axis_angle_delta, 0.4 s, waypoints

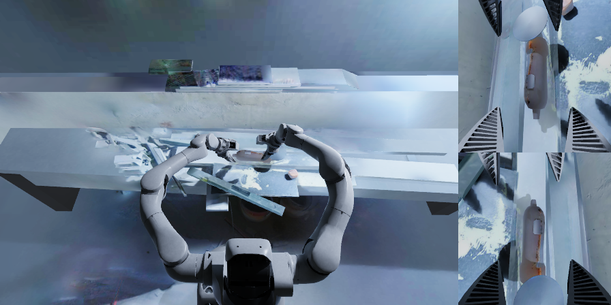R 697 -127 203, 32 24 -92, 95 -5 32, 106. L 693 39 191, 37 -40 -84, -90 6 -43, 107. Camera -145 35 1451, 55 2 -83, 1 -100 -2

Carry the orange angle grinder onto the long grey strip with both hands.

right position: -0.3 -0.1 -0.4; rotation: 0.06 0.99 0.13 0.9; gripper: 10.8
left position: -0.1 0.2 -0.2; rotation: 0.59 0.71 -0.39 0.2; gripper: 10.8
